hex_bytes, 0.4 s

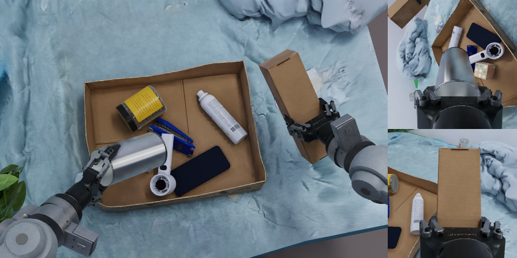R 244 1041 425, -30 63 71, 87 -13 48, 73. L -171 1005 283, 37 62 69, -29 79 -55, 81. Camera 1261, 0 94 33, 100 0 0

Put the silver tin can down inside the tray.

8008008008008008005A27AD8FF88A3F1782CB39A6
